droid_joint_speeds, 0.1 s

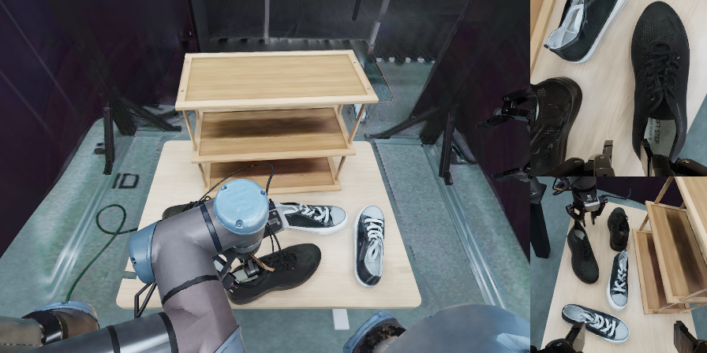R joints 38 -108 94 -60 -60 30, 382 -366 428, 24 49 -84, 96 0 28, 88. L joints 26 -100 130 -121 -79 -177, 325 56 140, 17 8 -98, -90 -40 -19, 31. Camera 73 2 761, 61 0 -79, 0 -100 0

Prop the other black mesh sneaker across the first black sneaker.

[0.00, 0.00, 0.00, 0.00, 0.00, 0.00, 0.00, 0.02, 0.01, -0.02, 0.02, -0.02, 0.02, 0.65]
